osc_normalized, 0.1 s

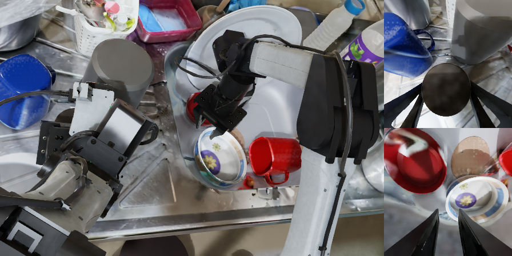R 404 -268 -76, -10 -6 -99, -78 -61 12, 36. L 330 51 49, 70 -7 -71, -10 -100 0, 77. Camera 2 203 695, 42 -45 -79, -21 -89 40

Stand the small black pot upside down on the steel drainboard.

[-0.021, 0.002, -0.037, 0.001, 0.011, 0.004, 0.28, -0.001, 0.003, -0.005, 0.008, 0.003, -0.004, -0.95]
